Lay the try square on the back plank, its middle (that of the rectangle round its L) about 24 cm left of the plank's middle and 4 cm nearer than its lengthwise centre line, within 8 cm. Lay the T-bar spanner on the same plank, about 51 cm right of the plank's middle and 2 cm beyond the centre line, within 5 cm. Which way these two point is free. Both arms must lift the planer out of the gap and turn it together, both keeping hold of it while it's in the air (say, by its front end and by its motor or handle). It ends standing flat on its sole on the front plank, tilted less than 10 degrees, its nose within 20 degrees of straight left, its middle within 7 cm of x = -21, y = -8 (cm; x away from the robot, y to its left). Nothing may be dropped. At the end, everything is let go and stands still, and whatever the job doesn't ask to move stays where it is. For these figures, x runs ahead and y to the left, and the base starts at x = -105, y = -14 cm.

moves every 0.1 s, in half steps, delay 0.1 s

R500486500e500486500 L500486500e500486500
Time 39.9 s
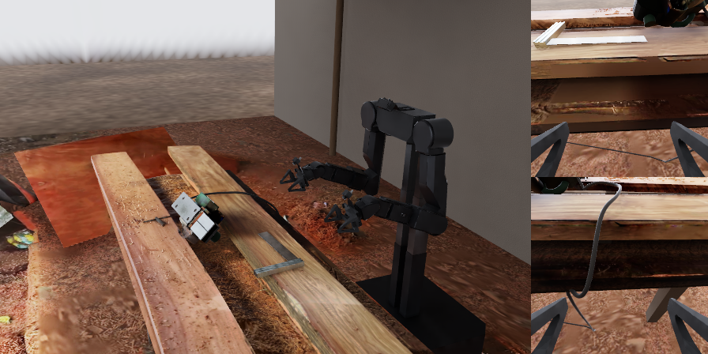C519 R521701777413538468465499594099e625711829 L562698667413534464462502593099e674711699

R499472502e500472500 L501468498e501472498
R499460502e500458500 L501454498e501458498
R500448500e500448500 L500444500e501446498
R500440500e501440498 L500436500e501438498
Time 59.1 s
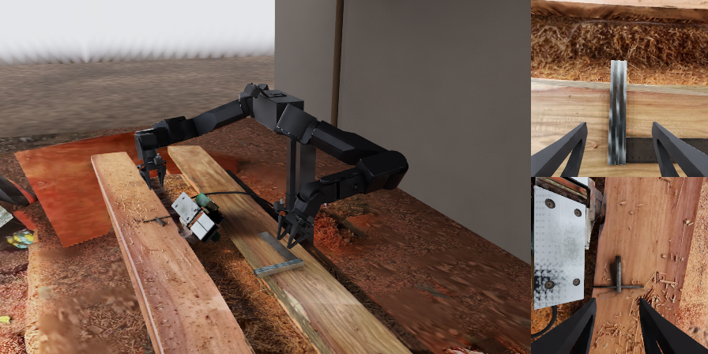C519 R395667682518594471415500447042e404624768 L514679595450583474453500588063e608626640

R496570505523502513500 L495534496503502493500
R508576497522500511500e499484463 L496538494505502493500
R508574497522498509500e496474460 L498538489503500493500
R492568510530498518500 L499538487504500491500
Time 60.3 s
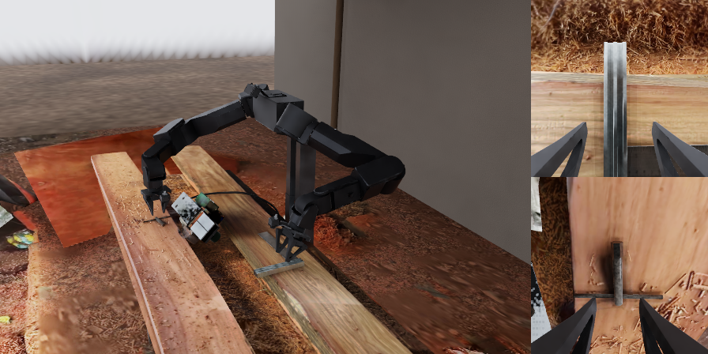C519 R395693684500600500415500447042e405623755 L513691595457588479456499590063e604628634

R496496499 L500504494
R498496499
hold
hold
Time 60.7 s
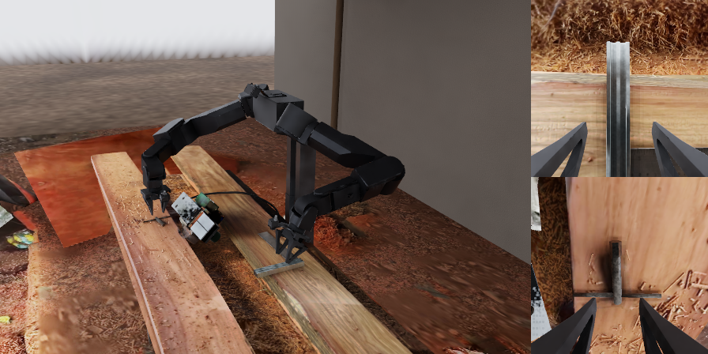C519 R394693684500600500415500447042e405623755 L514692594458588479455500589063e603629633

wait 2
R501512498 L498512499
R501522496 L498522499
R502528501503498499500 L500526500
R507520498e501494486 L503514499
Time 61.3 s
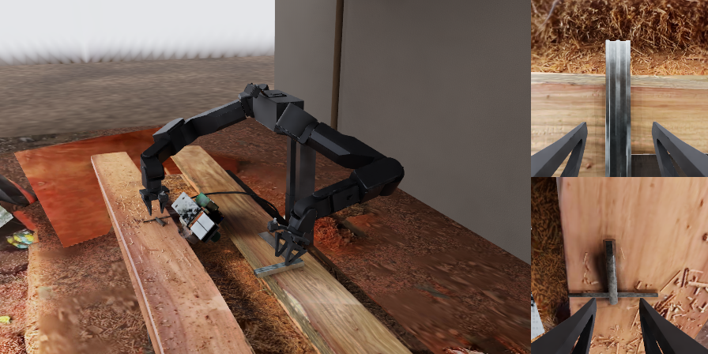C519 R393694683500600499414499448042e405623755 L513694594458588479455500590063e603630633

R511522498e501494486 L502512501
R507522503 L500514500
R501514496 L502516501
R503516497 L504516501
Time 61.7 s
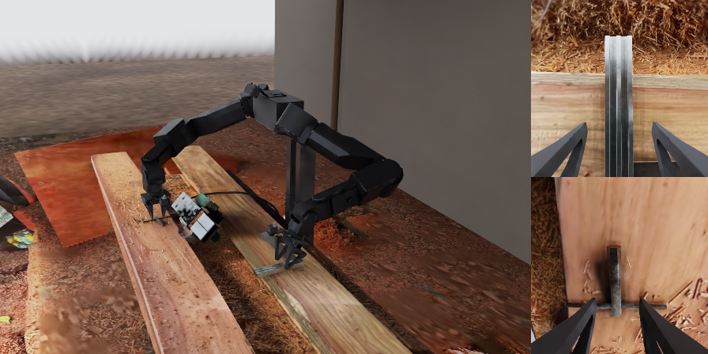C519 R394698683501600499415501448042e405623753 L513697594458588479456500590063e602631632

R504520500 L502516501
R506518500 L501514503
R506514500 L504508501
R508512501 L503504503
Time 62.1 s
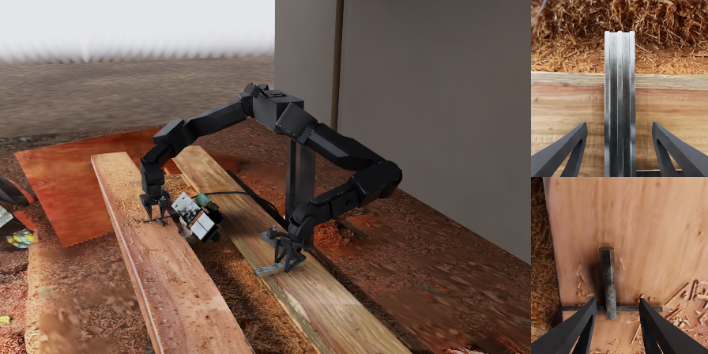C519 R393698683500600499414500448042e405623752 L513699593458588479456501590063e601632632

R510512502 L503502503
R510512502 L503502503
R510512502 L503500503
R508508501 L503500503
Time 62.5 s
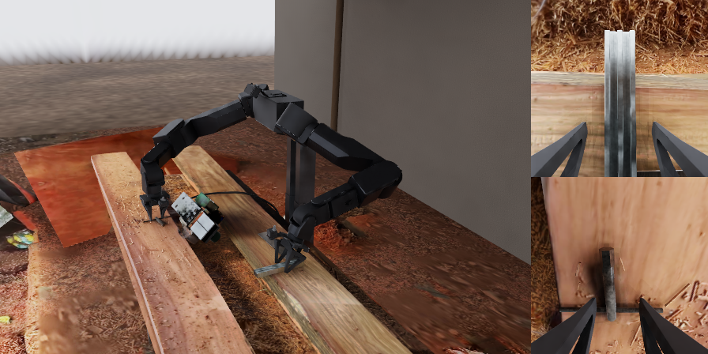C519 R393699683500600499415500448042e405623752 L513700593458588479456501590063e601632632

R504504500
hold
hold
R502500501500498500460 L501500503503500499460
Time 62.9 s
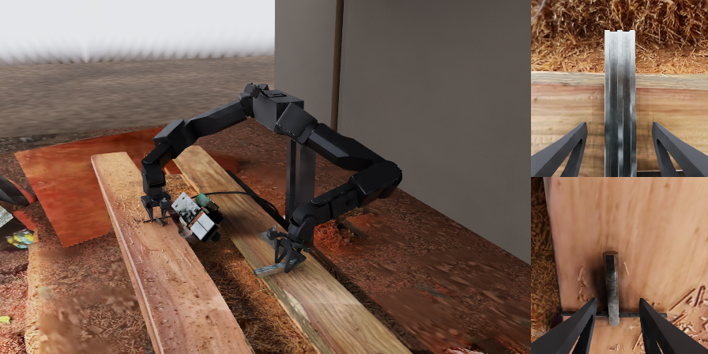C519 R394700683500600500415500447042e406624752 L513700593458588479456501590063e601632632

R499500502500498500460 L501500503501500498460
R500498500500498500473 L500498500500500500460
R499498502500500500491 L499498502500500500472
R500498500500500500492 L500498500500500500473
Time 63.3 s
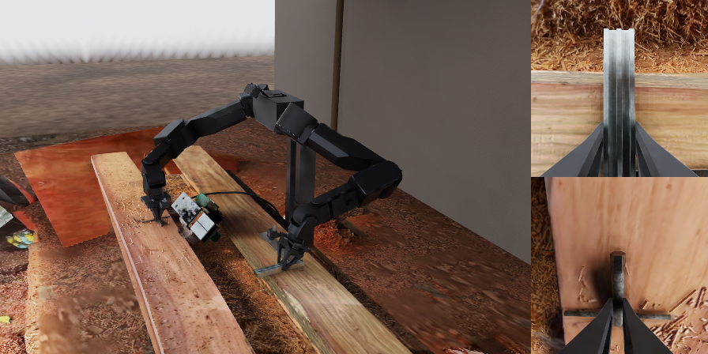C519 R394700683500600500415500447009e406624752 L513700594458588479456500590028e601632632

R500498500500500500492 L499498502500500500473
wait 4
R497464503 L500476500
R495430507 L500454500
R483434515497482501492 L490440494
